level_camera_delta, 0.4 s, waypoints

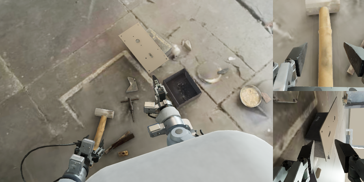R 72 1109 381, -27 35 90, -10 -94 33, 35. L -162 1138 148, 18 72 67, 96 1 -27, 58. Camera 1195, 0 96 29, 100 0 0

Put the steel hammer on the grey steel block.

R500500500500500500499 L503538505500500500499
